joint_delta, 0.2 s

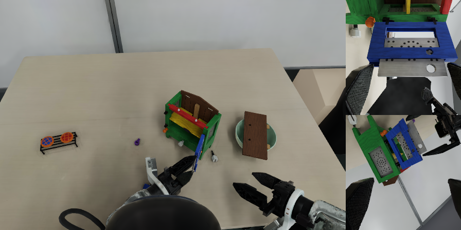R joints 48 -76 -53 -32 -78 -32 -27, 225 -184 181, 66 65 -38, -48 75 46, 80. L joints -13 -4 -8 -11 -97 38 19, 293 -64 116, 63 -77 0, 1 1 100, 81. Camera 19 2 671, 63 -3 -78, -2 -100 2

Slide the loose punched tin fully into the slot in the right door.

R512543533415497525556478 L516512507481486510504501
